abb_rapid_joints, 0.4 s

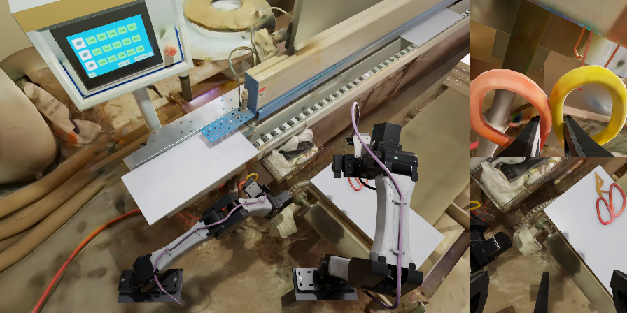R joints -14 74 91 -78 -7 -11, 277 -348 424, 48 0 -88, -2 -100 -1, 90. L joints -59 167 121 -31 -75 -102, 408 -59 72, 86 45 -24, 51 -75 43, 16. Camera -137 14 1123, 55 -1 -84, -1 -100 0
T_ROB_R: MoveAbsJ [-13.9,74.5,90.7,-78.4,-6.7,-11.0], vmax, fine, tool0;
T_ROB_R: g_MoveTo 89.6;
T_ROB_L: MoveAbsJ [-59.1,166.6,121.3,-31.5,-75.4,-102.4], vmax, fine, tool0;
T_ROB_L: g_MoveTo 16.5;

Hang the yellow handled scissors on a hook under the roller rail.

T_ROB_L: MoveAbsJ [-58.3,168.6,124.5,-35.3,-75.5,-103.7], vmax, fine, tool0;
T_ROB_L: g_MoveTo 0.0;
